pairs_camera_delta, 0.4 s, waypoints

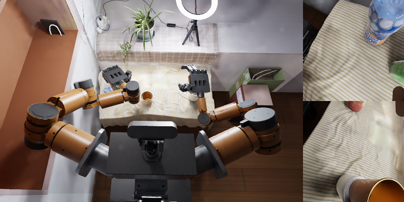R 217 -146 1349, -49 5 87, -47 82 -32, 99, tips -94 -62 158, -139 -166 150, -115 -187 147, -37 -90 42, -19 -109 34. L -250 -155 1482, 0 42 91, -95 -29 14, 102, tips -94 62 158, -141 170 149, -116 189 146, -37 90 41, -19 109 34. Camera 1391, 1 -42 -91

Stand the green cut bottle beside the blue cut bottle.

R: position x=+0 y=-1 z=+0 grip=+1 thumb thumb_x=+1 thumb_y=+0 thumb_z=+0 index index_x=-1 index_y=-1 index_z=+0 middle middle_x=-1 middle_y=-1 middle_z=+0 ring ring_x=+0 ring_y=+0 ring_z=+1 little little_x=+0 little_y=+0 little_z=+1 | L: position x=-5 y=-18 z=-63 rotation rx=-0.1 ry=-2.6 rz=-6.5 thumb thumb_x=+0 thumb_y=+0 thumb_z=+0 index index_x=+0 index_y=+0 index_z=+0 middle middle_x=-1 middle_y=+1 middle_z=+0 ring ring_x=+0 ring_y=+0 ring_z=+0 little little_x=+0 little_y=+0 little_z=+0
